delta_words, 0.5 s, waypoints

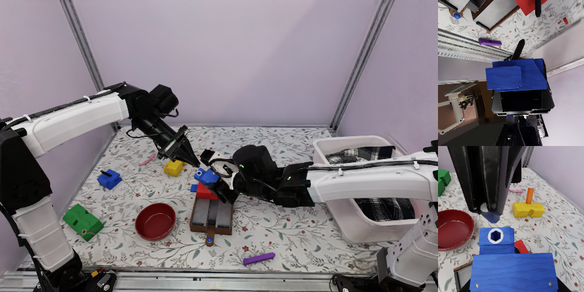R -18 457 400, -67 48 56, 52 -23 82, 60. L -67 392 397, 74 58 -33, 57 -29 77, 6. Camera 649, 0 64 77, 100 1 0

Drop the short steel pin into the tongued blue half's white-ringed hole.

R right 1 up 4 away 10 tipaway 5 cw 3 tipleft 1 close 40 L right 1 down 4 away 4 tipnear 1 ccw 1 tipright 2 close 6
